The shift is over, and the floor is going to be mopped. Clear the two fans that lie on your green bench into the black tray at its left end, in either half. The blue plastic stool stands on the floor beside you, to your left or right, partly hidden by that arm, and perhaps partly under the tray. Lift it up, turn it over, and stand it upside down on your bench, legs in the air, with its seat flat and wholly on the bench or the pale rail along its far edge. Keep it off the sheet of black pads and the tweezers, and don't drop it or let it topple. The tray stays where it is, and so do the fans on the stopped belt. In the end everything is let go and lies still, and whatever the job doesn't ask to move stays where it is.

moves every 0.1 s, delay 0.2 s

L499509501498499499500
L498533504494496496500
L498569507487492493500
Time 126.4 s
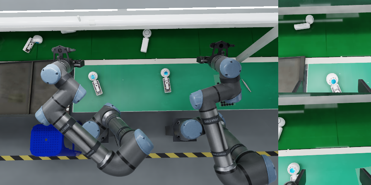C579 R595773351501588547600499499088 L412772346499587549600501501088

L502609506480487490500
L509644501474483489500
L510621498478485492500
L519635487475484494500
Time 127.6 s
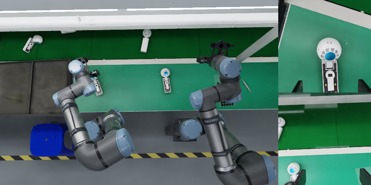C579 R595773351501588547600499499088 L421845337501600503594498533088

L503509495
L501504498
L501502499
hold
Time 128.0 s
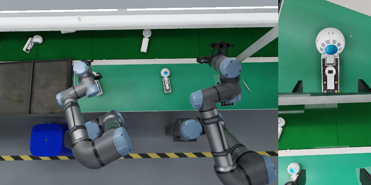C579 R595773351501588547600499499088 L423849335500600500594500535088

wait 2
L501506500
L501512499
L501518499
L501521499500499500500
L501523499
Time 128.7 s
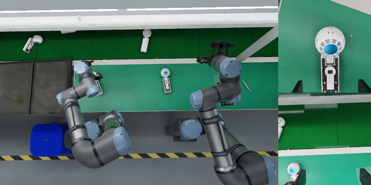C579 R595773351501588547600499499088 L423851335500600499594500535088

L501524499
L501523499
L501523499501499500491
L501523499501499500491
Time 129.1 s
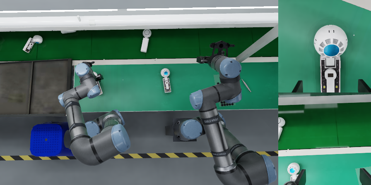C579 R595773351501588547600499499088 L423857334500600499594500535088

L501523500500500500491
L500524500
L500524500
L500525500
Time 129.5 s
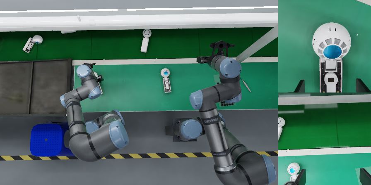C579 R595773351501588547600499499088 L424862334500600500593500536079

L500525500
L500524500
L500518500500500500460
L500512500501500500460
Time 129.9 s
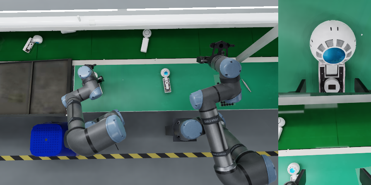C579 R595773351501588547600499499088 L424868334500600499593500536079

L500506500501500500460
L500503500
L500501501500500500460
L500500501500500500460
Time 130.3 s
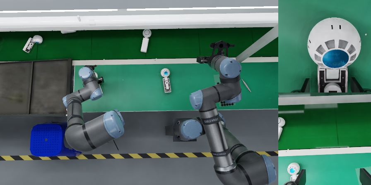C579 R595773351501588547600499499088 L424871334500600500593500536053

L500500501500500500460
L500500501500500500460
L500500501500500500460
hold
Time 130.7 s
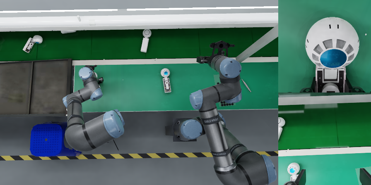C579 R595773351501588547600499499088 L424871334500600500593500536045

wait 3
L499494501
L499488501
L499482500
L499477501
L499475501
L499474501
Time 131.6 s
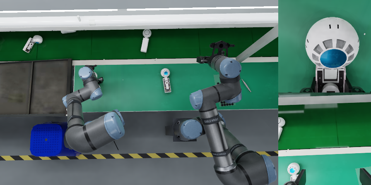C579 R595773351501588547600499499088 L424869334500600499593500536045

L499474501
L500474501
L500479501
L500484501
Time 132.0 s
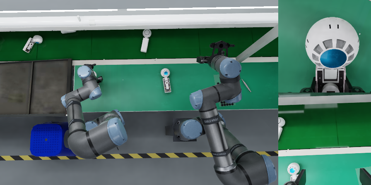C579 R595773351501588547600499499088 L424864334500600499593500536045

L500490502
L499494502
L499496502
L499497501
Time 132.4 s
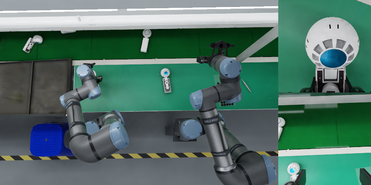C579 R595773351501588547600499499088 L424860334500600499593500536045

L499498501
L500498501
L500498501
L500499501
hold
hold
L499499501
L499499501
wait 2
L491497507500499500490
L467493520500496500490
L429489537500492500490
L386488549500488500490
L398490541500489500490
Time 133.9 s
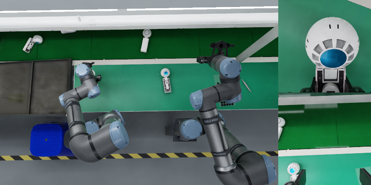C579 R595773351501588547600499499088 L419858337500600500593500537045

L367493539500487500490
L398496526500490500490
L371499520500488500490
L354503510500487500490
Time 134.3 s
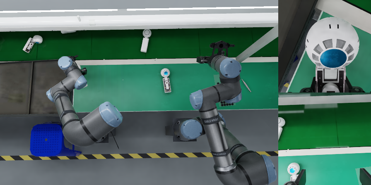C579 R595773351501588547600499499088 L395856346500600500589500545045

L380504505500490500490
L379507496500490500490
L404507492500492500490
L431506492500494500490
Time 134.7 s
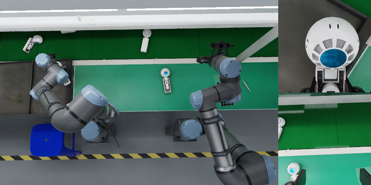C579 R595773351501588547600499499088 L361856349500600500584500555045

L456504494500496500490
L476503496
L488501498
L495501499
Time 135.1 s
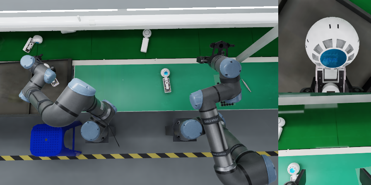C579 R595773351501588547600499499088 L345857347500600500581500559045

L497500500
hold
hold
hold
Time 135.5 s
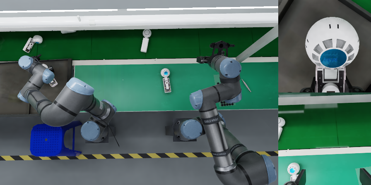C579 R595773351501588547600499499088 L344858346500600500581500559045

hold
L500507500
L500513500
L500518500
L501523499
L501524499
L501525499
L501525499
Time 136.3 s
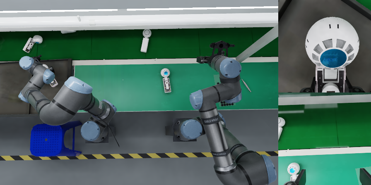C579 R595773351501588547600499499088 L343862347500600500581500559045

L501525500
L501520500
L501514500500500500524
L501509500500500500524
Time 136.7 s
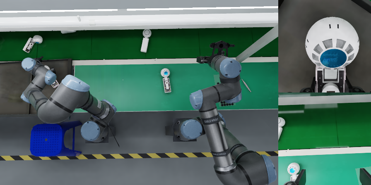C579 R595773351501588547600499499088 L343868346500600500581500559045

L501505499500500500524
L501503499500500500524
L501502499500500500523
L501501499500500500506
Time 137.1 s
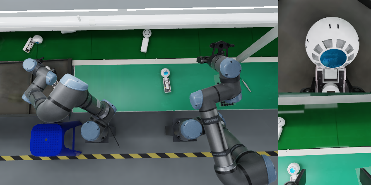C579 R595773351501588547600499499088 L343869347500600500581500559062

L501501500
hold
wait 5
L501494500500500500520
L501488500500500500520
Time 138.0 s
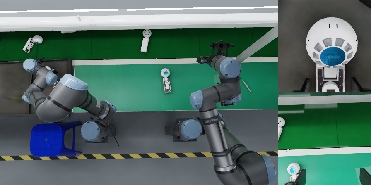C579 R595773351501588547600499499088 L344870346500600500581500559068

L501482499500500500520
L500477500500500500520
L499475500500500500510
L499474500
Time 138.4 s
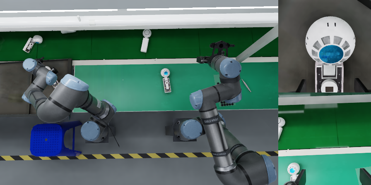C579 R595773351501588547600499499088 L344867346500600500581500559088

L499473500
L499473501
L498478501
L498484501
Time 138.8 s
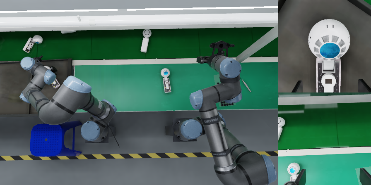C579 R595773351501588547600499499088 L344862346501600500581500559088

L499490500
L499494500
L499496500
L499497500
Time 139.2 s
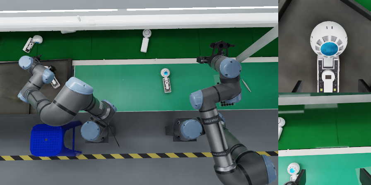C579 R595773351501588547600499499088 L344858346501600500581500559088

L499497500
L499497500
L499498500
hold
hold
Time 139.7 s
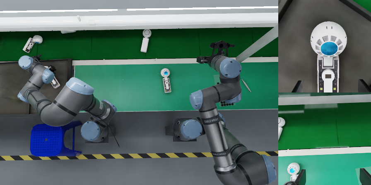C579 R595773351501588547600499499088 L344858346500600500581500559088

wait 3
R507500499500502500500
R526500494500508500500
R553500487500516500500
R582500475500525500500
R606500460500533500500
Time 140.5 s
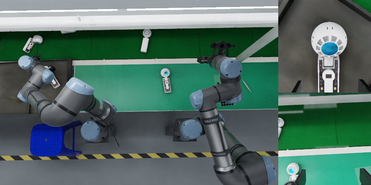C579 R597773351502588547600499497088 L344857346500600500581500559088

R621500445500539500500
R596500452500532500500
R594500443500533500500
R587500438500532500500
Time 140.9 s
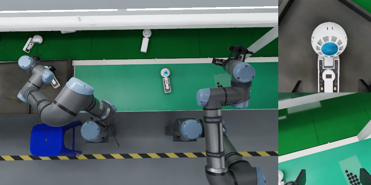C579 R624773342516588544595499468088 L344858346500600500581500559088

R580500436500530500500
R564500444500525500500
R543500460500517500500
R525500475500510500500
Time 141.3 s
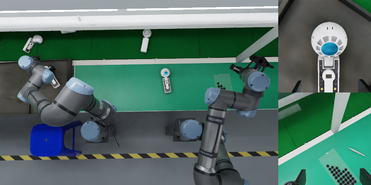C579 R644773328526588539584499445088 L344858346500600500581500559088

R513500487500505500500
R506500494
R503500497
hold
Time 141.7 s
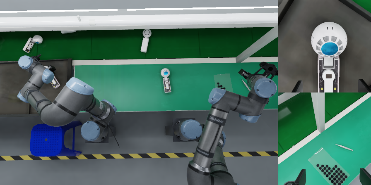C579 R650773322530588537579499438088 L344858346500600500581500559088

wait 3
L508498503500501501500
L529492510498502502500
L560484517496504503500
L593475522494507506500
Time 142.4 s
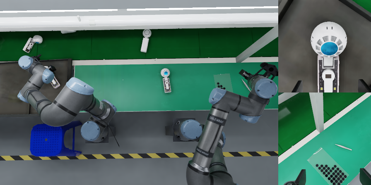C579 R651773322530588537579499438088 L345858347500600500581500559088

L622468520493509508500
L602474514495507507500
L613472506495508508500
L616472497496508510500
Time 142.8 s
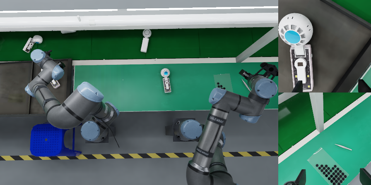C579 R651773322530588537579499438088 L367852353495600495584507554088

L618471489496509511500
L609474483498509511500
L586479482499507509500
L557486486500505506500
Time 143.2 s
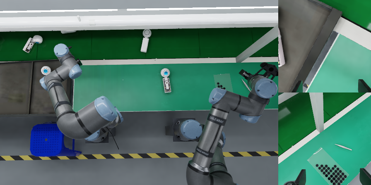C579 R651773322530588537579499438088 L395845353487599491587515548088

L533492491500503503500
L517495495
L508498497
L503499498
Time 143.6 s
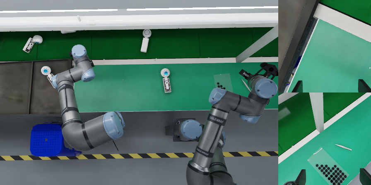C579 R651773322530588537579499438088 L408842350482598492588520544088

L501499499
hold
hold
hold
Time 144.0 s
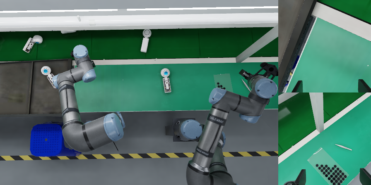C579 R651773322530588537579499438088 L409842349482598492588520544088

L504499503
L514499509501501500500
L532499519502503499500
L554499530503505498500
L579500539504507497500
L605501544504509496500
L630502543505510495500
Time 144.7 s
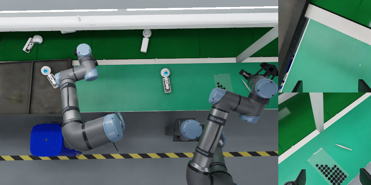C579 R651773322530588537579499438088 L418842354483598494589518542088

L607502532503508496500
L625504525503509495500
L641505515503510494500
L616505509502508495500
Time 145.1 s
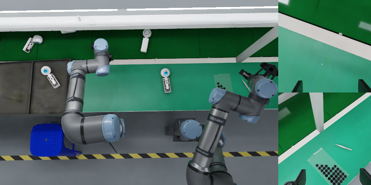C579 R651773322530588537579499438088 L445842365486599498593514535088

L636507499502509494500
L601505496501506496500
L622507485501508495500
L639510470500509494500
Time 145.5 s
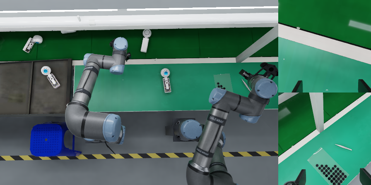C579 R651773322530588537579499438088 L475843367490600501595509529088

L615508473500507495500
L627510459499508495500
L629512447499508495500
L602510455499506496500
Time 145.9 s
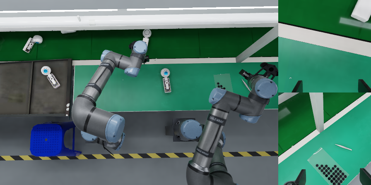C579 R651773322530588537579499438088 L505845362494600502597505522088

L602511447499507496500
L594510445498506497500
L585510445498506497500
L568508454498505498500
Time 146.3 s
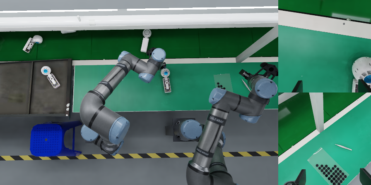C579 R651773322530588537579499438088 L531848351498600501599502517088

L546506467499503498500
L527504480
L514502490
L508501496
